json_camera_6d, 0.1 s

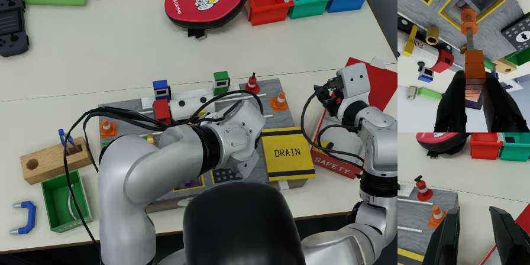R 266 -98 799, -31 -56 77, 94 -30 16, 28. L -7 16 693, -39 18 90, -57 73 -39, 13. Camera 849, 0 -47 -88
{"right": {"position": [0.266, -0.098, 0.799], "rotation": [-0.142, -0.773, -0.619, 0.942, -0.298, 0.157], "gripper": 0.028}, "left": {"position": [-0.007, 0.016, 0.693], "rotation": [0.726, 0.662, 0.185, -0.566, 0.728, -0.387], "gripper": 0.013}}

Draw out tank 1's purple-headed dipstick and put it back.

{"right": {"position": [0.266, -0.098, 0.799], "rotation": [-0.142, -0.773, -0.619, 0.942, -0.298, 0.156], "gripper": 0.029}, "left": {"position": [0.010, 0.012, 0.701], "rotation": [0.637, 0.761, 0.122, -0.695, 0.636, -0.337], "gripper": 0.000}}
